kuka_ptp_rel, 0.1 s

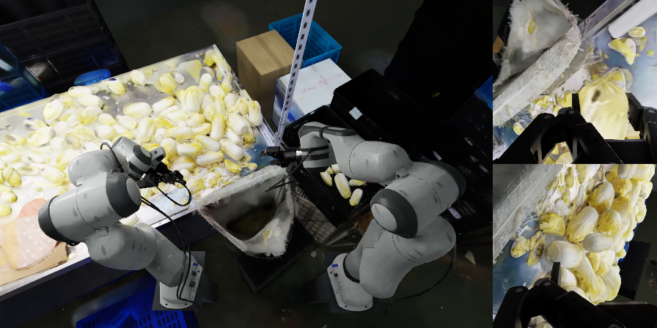R joints 69 -1 -39 -144 106 142 -53, 441 -8 206, 24 83 -51, 3 52 86, 88. L joints -37 -8 57 -151 -26 126 51, 357 387 119, -10 -53 -84, 16 83 -54, 49. Camera -174 44 1228, 50 3 -87, 1 -100 -3

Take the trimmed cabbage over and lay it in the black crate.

R: PTP_REL {A1 0.04, A2 2.49, A3 0.17, A4 1.06, A5 2.34, A6 -2.45, A7 -0.35}
L: PTP_REL {A1 -1.49, A2 1.99, A3 -0.31, A4 1.08, A5 -3.45, A6 -0.92, A7 1.01}
L: GRIP(9.0)
